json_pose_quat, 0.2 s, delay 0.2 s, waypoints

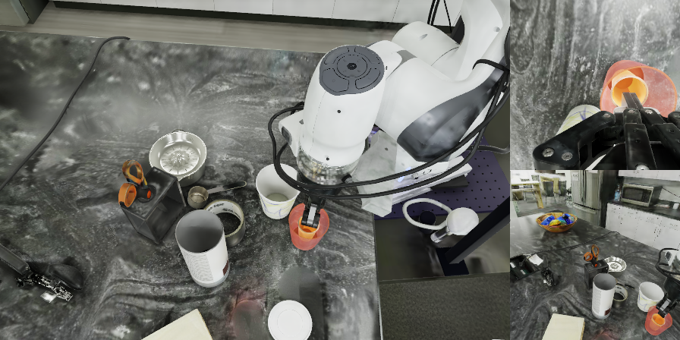R 301 260 93, 0 0 -100, 35 94 0, 0. Camera 426 573 722, -4 -55 -83, -100 7 0
{"arm": {"position": [0.301, 0.260, 0.093], "rotation": [0.001, -0.175, -0.985, -0.002], "gripper": 0.000}}

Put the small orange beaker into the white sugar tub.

{"arm": {"position": [0.302, 0.265, 0.069], "rotation": [0.003, -0.171, -0.985, 0.002]}}
